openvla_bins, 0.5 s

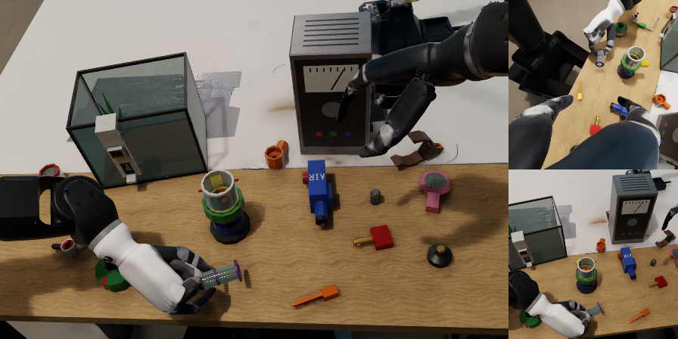R 115 -40 605, -55 69 47, -31 -69 66, 53, tips -18 67 182, -20 141 190, -26 87 129, -44 91 126, -64 96 121. L -67 161 772, 77 1 64, 27 90 -35, 23, tips 10 97 158, 9 152 162, 19 114 109, 37 109 105, 54 114 103. Camera 710, -14 -63 -76

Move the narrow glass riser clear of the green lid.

128 128 128 128 128 128 171 128 128 128 128 128 128 128 128 128 128 128 128 128 128 128 131 133 133 129 130 129 0 128 128 128 128 128 128 128 128 128 128 128 128 128 128 128
